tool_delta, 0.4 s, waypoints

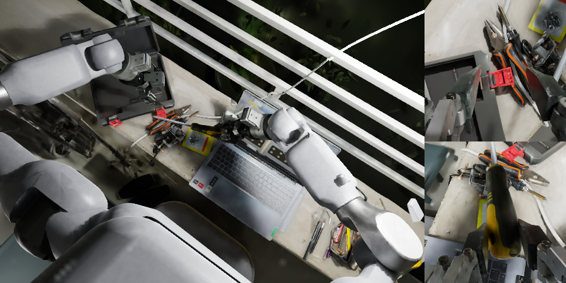R 8 968 313, -64 74 19, 28 0 96, 33. L -180 952 433, 35 94 2, 4 0 -100, 48. Camera 1122, 0 96 27, 100 0 0

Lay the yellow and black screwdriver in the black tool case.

R500500500500500500483 L610601490486503535501
